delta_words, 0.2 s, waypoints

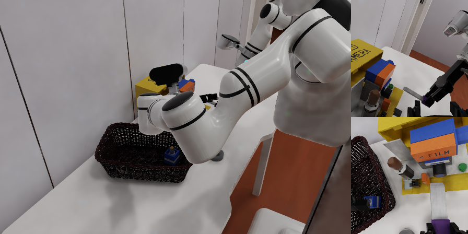R 161 593 914, -43 89 -13, 50 36 79, 29. L 93 523 832, 46 40 80, 88 -36 -32, 56. Camera 731, 0 58 81, 100 0 0

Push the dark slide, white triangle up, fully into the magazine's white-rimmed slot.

R left 4 down 7 away 1 tipaway 7 tipright 5 close 29 L left 2 down 3 near 4 tipaway 1 cw 3 tipleft 9 close 1
